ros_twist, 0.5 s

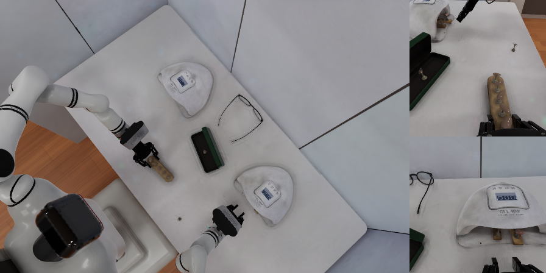R 396 -245 55, 64 -2 -77, -3 -100 0, 28. L 273 104 34, 6 -65 -76, -100 -9 0, 35. Camera 316 -148 1335, 13 15 -98, 76 -64 0

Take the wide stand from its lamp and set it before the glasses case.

right_twist: {linear: {x: 0.000, y: 0.000, z: 0.000}, angular: {x: 0.00, y: 0.00, z: 0.00}}
right_gripper: {position: 0.030}
left_twist: {linear: {x: -0.005, y: -0.043, z: -0.008}, angular: {x: 0.00, y: 0.01, z: -0.22}}
left_gripper: {position: 0.000}
